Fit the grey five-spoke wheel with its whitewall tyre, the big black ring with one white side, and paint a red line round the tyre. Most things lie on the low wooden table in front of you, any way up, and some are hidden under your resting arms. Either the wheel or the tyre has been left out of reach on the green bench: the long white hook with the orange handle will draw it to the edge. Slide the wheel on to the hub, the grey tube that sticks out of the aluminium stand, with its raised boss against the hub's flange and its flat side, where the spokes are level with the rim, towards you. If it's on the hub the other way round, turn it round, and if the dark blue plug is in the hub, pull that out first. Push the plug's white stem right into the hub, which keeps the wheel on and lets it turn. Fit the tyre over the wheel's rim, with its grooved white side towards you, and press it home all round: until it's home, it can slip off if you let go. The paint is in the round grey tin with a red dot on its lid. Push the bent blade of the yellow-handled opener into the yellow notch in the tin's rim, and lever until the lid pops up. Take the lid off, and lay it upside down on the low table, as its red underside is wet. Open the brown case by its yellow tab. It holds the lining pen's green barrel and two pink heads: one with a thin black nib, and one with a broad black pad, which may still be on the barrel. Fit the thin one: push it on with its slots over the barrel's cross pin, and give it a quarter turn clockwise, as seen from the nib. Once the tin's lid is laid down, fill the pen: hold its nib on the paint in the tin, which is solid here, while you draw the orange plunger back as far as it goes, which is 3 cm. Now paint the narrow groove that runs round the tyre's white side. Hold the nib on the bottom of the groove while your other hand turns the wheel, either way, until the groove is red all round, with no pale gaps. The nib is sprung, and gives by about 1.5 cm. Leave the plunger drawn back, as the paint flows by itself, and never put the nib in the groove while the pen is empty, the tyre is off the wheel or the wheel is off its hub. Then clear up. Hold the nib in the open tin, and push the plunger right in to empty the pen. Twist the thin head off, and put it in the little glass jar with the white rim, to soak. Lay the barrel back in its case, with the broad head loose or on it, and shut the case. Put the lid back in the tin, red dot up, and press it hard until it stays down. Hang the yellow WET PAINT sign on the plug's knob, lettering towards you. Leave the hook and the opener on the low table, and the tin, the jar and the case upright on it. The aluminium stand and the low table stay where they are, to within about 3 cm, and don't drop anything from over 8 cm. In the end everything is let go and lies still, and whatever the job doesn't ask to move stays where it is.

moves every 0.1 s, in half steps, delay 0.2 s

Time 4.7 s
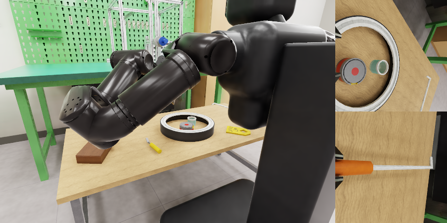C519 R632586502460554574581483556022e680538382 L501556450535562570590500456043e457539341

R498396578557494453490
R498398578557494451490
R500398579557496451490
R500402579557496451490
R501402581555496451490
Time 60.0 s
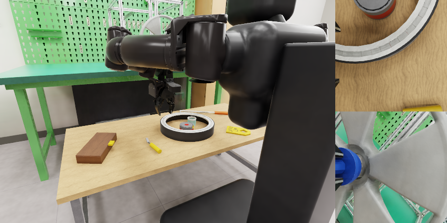C519 R493485530440520578564570531026e603512479 L494580468500600500410500456058e458500399

R496500512
R496500514
R496500516
R496500514
R496502512
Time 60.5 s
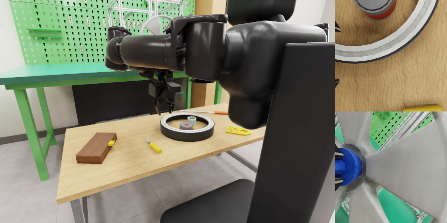C519 R491485533440520578564570532026e603510479 L494580468500600500410500456058e458500399

R497502510
R499502510
R499500510
R499500508e502488502
R500500500
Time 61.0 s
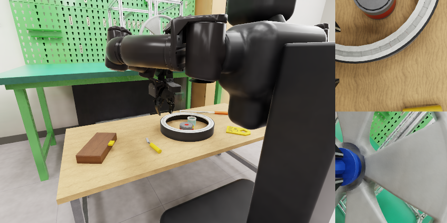C519 R491485534440520578564570532026e602509479 L494580468500600500410500456058e458500399

R500500500
hold
hold
hold
R500500502500500500526 L502520498
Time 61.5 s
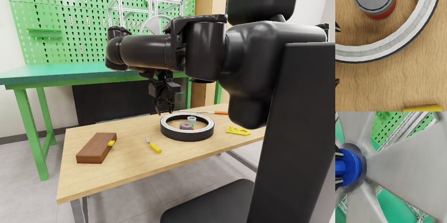C519 R490485534440520578564570531026e602508479 L494580468500600500410500456058e458501399

R500500502500500500525 L502542498
R508500485500500500520 L503566494
R516500468500500500506 L503576494
R530504445502498498500 L503568494
R540506431504496497500 L500556498
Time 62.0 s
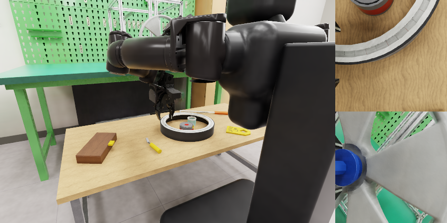C519 R492484532440520578564570531049e605509479 L495591468500600500410500456058e458504400

R555518437521490491500 L500544502
R567528449537484483500 L500540500
R580546460546482476500 L500522500500500500460
R582546461550478476500 L500508500500500500460
R584550461550478474500 L499500504502500500469
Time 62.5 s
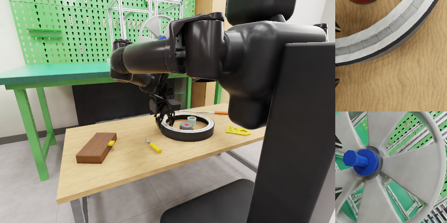C519 R507488518435507575567553553050e625513479 L495601467500600499410500456048e460510401

R584550463548480474500 L499500504502500500485
R584550463548482474500 L499498504500500500485
R583550465550482474500 L499498504500498500485
R583552465550482474500 L499490504
R585552467548482474500 L500480502
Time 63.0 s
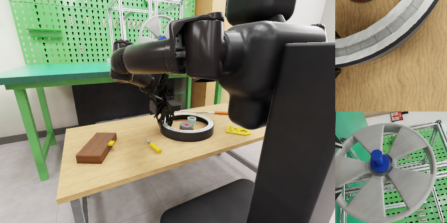C519 R528497509421489560560507580050e657511471 L495602467500600500410500456033e460510401

R566542475535486480500 L500466502
R547532484522492485500 L499452506
R521518491509496493500 L501440508
R508508499 L501432508e489482488
L501438508e491486489
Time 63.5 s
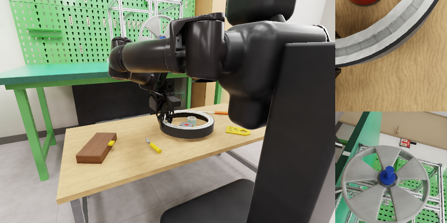C519 R542505503413486548549475583050e674507459 L495594466500600499410499456033e459507400

L503448508
L501470504
L501484506
L501494504
L502494502
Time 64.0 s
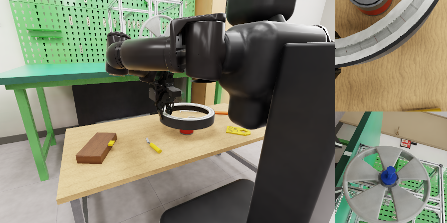C519 R542506503413486547549475583050e675507458 L494585467500600499410499456033e457504399

L502494502
L501496504
L499496504
L499496504
L499496504
L499494504
L499494504
L501496504
L501496504
L500496502
L500496502
L501496504
L501496504
L500496502
L500496502
L501496504
L501496504
L502496502
L502496502
L499496504
L501496504
L502476502
L500454502
L492422513513504508490
L487402522524506515490
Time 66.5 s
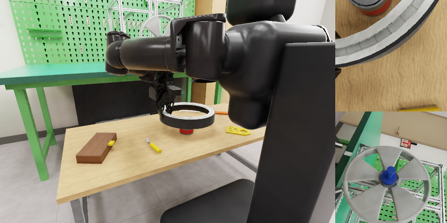C519 R542506503413486547549475583050e675507458 L495581466500600499410499456033e456502397

L484392532533508523490
L481392536539510525490
L481392534539510527490
L481392534539508527490
L483392534539510527490e489482476
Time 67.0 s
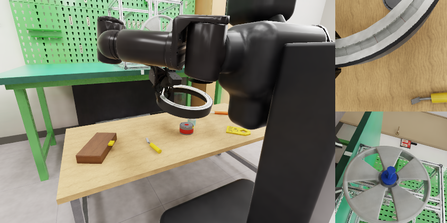C519 R542506503413486547549475583050e675507458 L489557474481595526408492461033e453493392

L482390532539510527490e491486477
L484392532539510525490
L484394532539510525490
L482392532539508525490
L482394530539508525490
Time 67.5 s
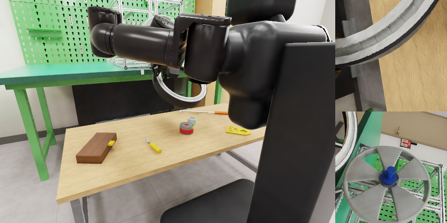C519 R542506503413486547549475583050e675507458 L483531482462573557409481464033e451487386

L482394530539510527490
L484394530539510527490
L482394530539510527490
L482394530539508525490e494504487
L480394528537508525490e495508489
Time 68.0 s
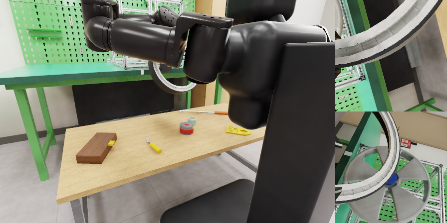C519 R542506503413486547549475583050e675507458 L478504491454537581412471463032e450484381

L484398528537510525490
L482408530531508522490
L482418532524506517490
L477428539515502508490
L476438543506500501490
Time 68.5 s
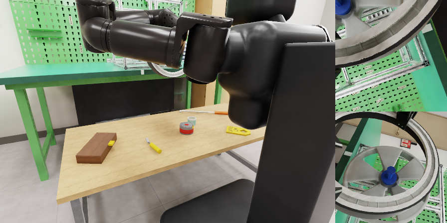C519 R542506503413486547549475583050e675507458 L473480499456502590416463460032e450484380

L476458547
L473472549
L476490545
L479496539
L489498523
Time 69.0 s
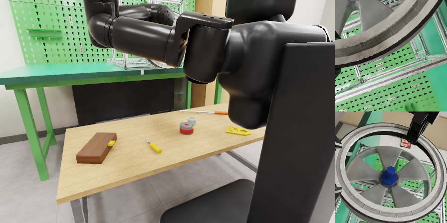C519 R542506503413486547549475583050e675507458 L467472510457500590416463460032e452481385

L495498507
hold
L500496502
L500496502
L502496500
L502496500
L502496500
L502496500
L502496500
L502496502
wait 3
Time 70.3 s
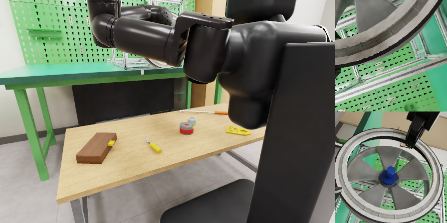C519 R542506503413486547549475583050e675507459 L465472513456500590416463459032e453481387

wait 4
R492494515496504499460 L499500504
R486490530492508501460 L499502508502500498490
R470474561483518504468 L499504510
R458466587475526505487 L499510510502500498490
R449454596475526507500 L499508506
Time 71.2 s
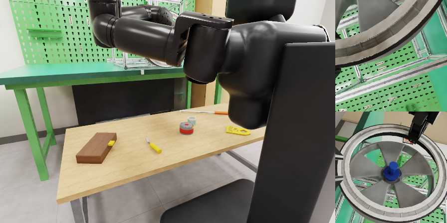C519 R539505510417491555556482581010e670507463 L465471514456499590416465459032e453481388

R450450600473528506500 L498508502
R458462585481520506500 L498504502
R465470568491510505500e438508528
R476490555496506501500e457512516
R482496542
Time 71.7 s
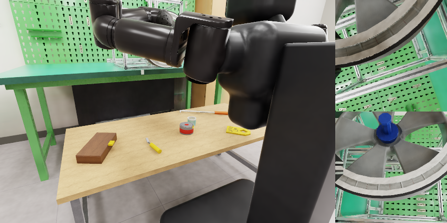C519 R528497532429500571571499571005e653509474 L465472515456498590416465458032e454482388

R491498521
R497498508
hold
hold
hold
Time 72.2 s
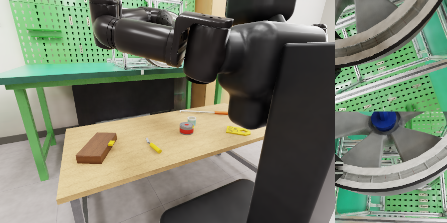C519 R526497537430500572572500570005e647510476 L465472515456498590416465458032e454482389

R497498506 L497500504
R494498511 L495500509
R497498510 L495500509
R497500510 L494502511
R494500511 L494502511
R494500513 L494500511
R494500513 L494500511
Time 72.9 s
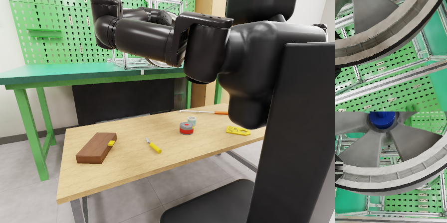C519 R525497540430500572572500570005e646510477 L464472518456498590416465459032e454482390

R494500513 L492500513
R494500511 L492500511
R494502511 L492500511
R492502511 L494500511
R494502511 L494500511
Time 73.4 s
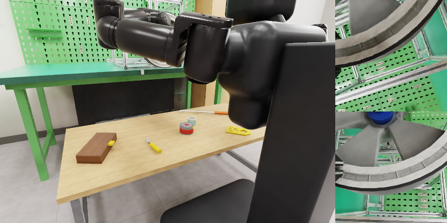C519 R523497543430500572572500570005e644510477 L462472521456498590416465459032e455482392

R494500511 L494500511
R494500513 L492500511
R494500511 L492500511
R495500509 L495502509
R495500509 L497502510
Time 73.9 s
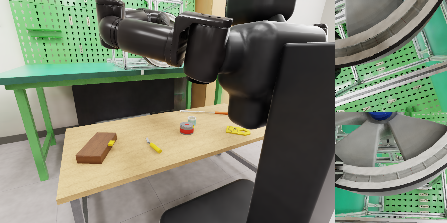C519 R522497545430500572572500570005e642510478 L461472524456498590416465459032e456482393

R495500509 L495500507
R497500508 L495500507
R497500508 L495502507
R497502508 L497502508
R497502508 L497502508
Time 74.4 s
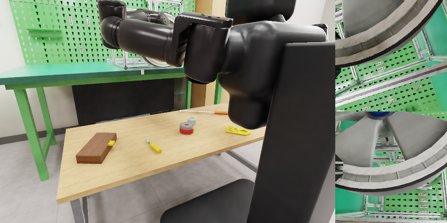C519 R521496547430500572572500570005e640510479 L460472526456498590416465458032e457482395

R497500506 L497500508
R497500506 L497500508
R497500508 L495502507
R495500507 L495502507
R500500500 L500500500
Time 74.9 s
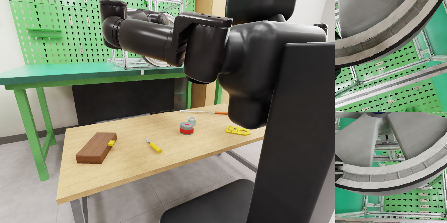C519 R520497549430500572572500570005e639510479 L459472527456498590416465458032e458482396

R500500500 L500500500
hold
hold
R514502472 L500502500500500500521
R528502441 L500502500500500500521
R526530409495488491540 L509502481500500500517
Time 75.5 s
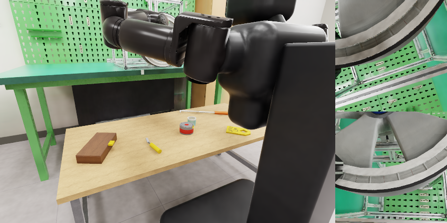C519 R521497548431500572572500569004e642509478 L459471527456498590416465458035e457482395

R523554392492480485540 L517502462500500500505
R519572388491478479529 L531512434494500497500
R515580387489476476511 L540518415491500493500
R513580387489476476500 L539544404480500483500
R517580389489476476500e537508479 L536568400471498476500
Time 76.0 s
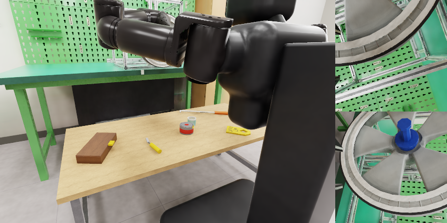C519 R527510522422514561561496579043e654509473 L464474516455502589415467459052e454482389

R515582387489476476500e533512480 L532574399467498473500
R517578391489476478500 L532574399467498473500
R515578389489476478500 L528576399467496473500e482522457
R517580391489476478500 L527578401468498471500e483526459
R517582387489476476500 L529582401468498471500
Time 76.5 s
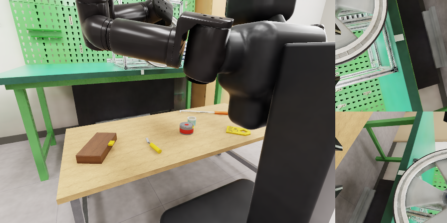C519 R531529495416536541542493591044e662510469 L472495490458539582409478464052e449484377

R519582390489476476500 L526582399467496473500
R517580387489476476500 L527584401466496471500
R519580388487476476500 L525584401466496471500
R517578387487476478500 L520592410465496473500
R517578391489476478500e475536507 L517600418463494473500
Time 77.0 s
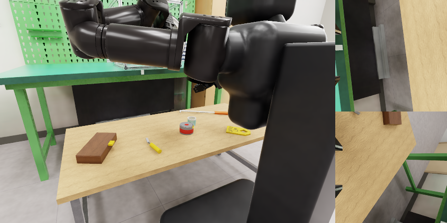C519 R535550468420556520521495598044e662512468 L480516465471572563406493466052e446489367

R513560415492482483500e477534507 L509612431459492474500
R508538439493488489500 L504618440457490476500
R504518470497494496500 L496628451455488476500
R502508486 L491632458453488476500
L491636460453488476500
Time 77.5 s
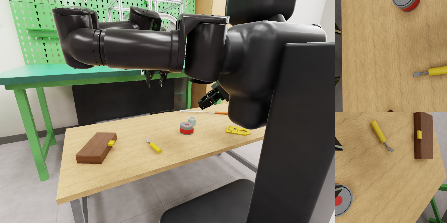C519 R538562450426567506507499600044e658517470 L482543448487594533409502459052e444496363

L493636463453488476500e504552531
L493636461453488476500e507556537
L495636461453488476500
L493632461453488476500
L493632461453486476500
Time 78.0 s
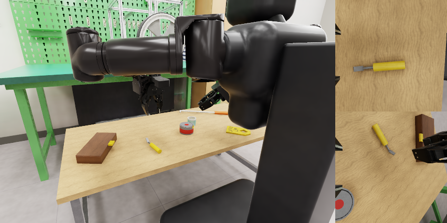C519 R538563450426567505507500600044e658517470 L480575440507599493414502449052e446506370

L494602469464490483500
L495572477475494489500
L500534488489496494500
L499514494
hold
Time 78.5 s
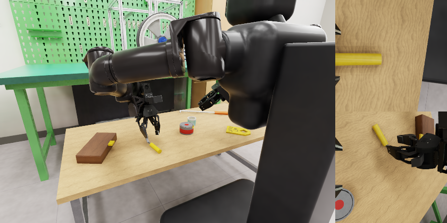C519 R538563450426567505507500600044e658517470 L480597433522592468418500442052e450516380

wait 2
L498504498
L498510498
L498512498
L498512498
L498514498
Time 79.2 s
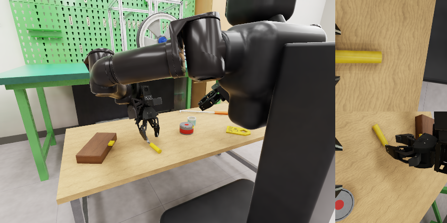C519 R538563450426567505507500600044e658517470 L479599433522592468418500442052e450517381

L498512498
L498514498
L498514498
L500514498
L500514498
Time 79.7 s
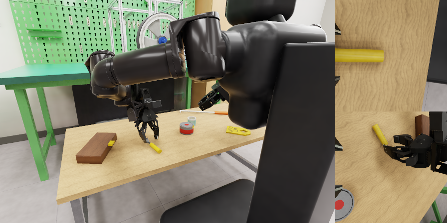C519 R538563450426567505507500600044e658517470 L479602433522592468418500442052e451518381

L500514498
L500514498
L502514498
L502514498
L500512498
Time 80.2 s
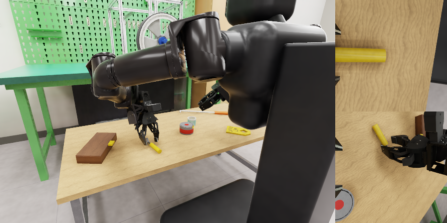C519 R538563450426567505507500600044e658517470 L479605433522592468418500442052e452520382

L500510500
L500508500
L500508498
L500506498
L502506498
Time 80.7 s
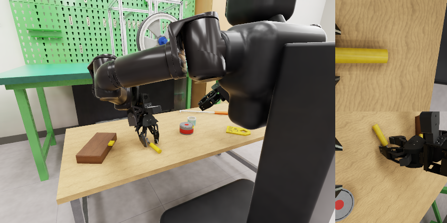C519 R538563450426567505507500600044e658517470 L479607433522592468418500442052e452521383

L502506498
L500508498
L500508500
L500508500
L500500500
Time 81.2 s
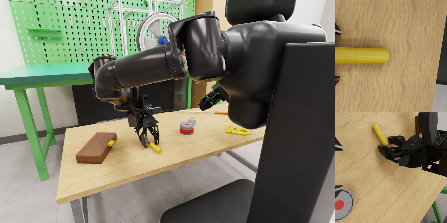C519 R538563450426567505507500600044e658517470 L479608433522592468418500443053e452521383

L500500500500500500495
L500500498500500500495
L500498498
L500496498
hold
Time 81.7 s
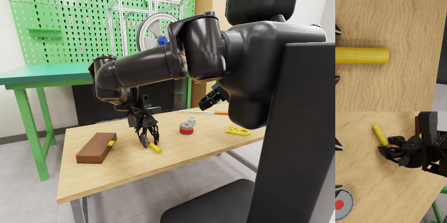C519 R538563450426567505507500600044e658517470 L479608433522592468418500443050e452521383

hold
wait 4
L500496500
L500492500498498500500
L500494500500498500460
L500498500500498500460
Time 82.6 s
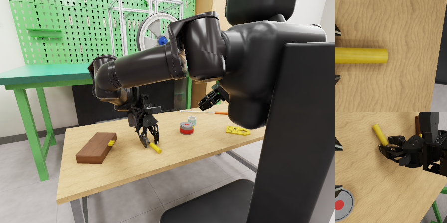C519 R538563450426567505507500600044e658517470 L479607433523592468418500442049e452521383

L500500500500500500472
L500500500500500500490
L500500500500500500490
L500500500500500500490
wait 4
L500468500
L502438500
L538422521499476494490
